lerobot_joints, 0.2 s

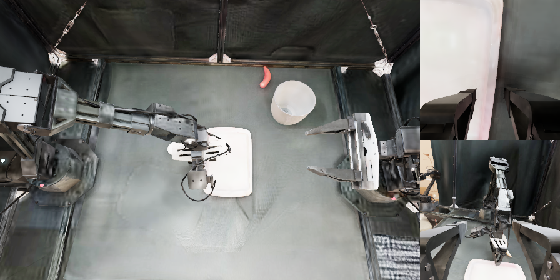R joints 1 -58 70 -4 -17 -4, -4 -178 297, -2 100 5, 99 2 13, 61. L joints 8 19 17 -1 45 92, 57 40 19, 0 -14 -99, -9 99 -14, 31. Camera -171 26 769, 36 0 -93, 3 -100 1
{"right_j1.pos": 0.5, "right_j2.pos": -57.8, "right_j3.pos": 69.7, "right_j4.pos": -4.3, "right_j5.pos": -16.5, "right_j6.pos": -3.6, "right_grip.pos": 100, "left_j1.pos": 7.9, "left_j2.pos": 19.4, "left_j3.pos": 16.7, "left_j4.pos": -1.0, "left_j5.pos": 45.3, "left_j6.pos": 92.4, "left_grip.pos": 51}

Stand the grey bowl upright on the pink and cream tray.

{"right_j1.pos": 0.5, "right_j2.pos": -57.8, "right_j3.pos": 69.7, "right_j4.pos": -4.3, "right_j5.pos": -16.5, "right_j6.pos": -3.6, "right_grip.pos": 100, "left_j1.pos": 7.7, "left_j2.pos": 20.3, "left_j3.pos": 16.9, "left_j4.pos": -0.8, "left_j5.pos": 45.3, "left_j6.pos": 92.7, "left_grip.pos": 59}
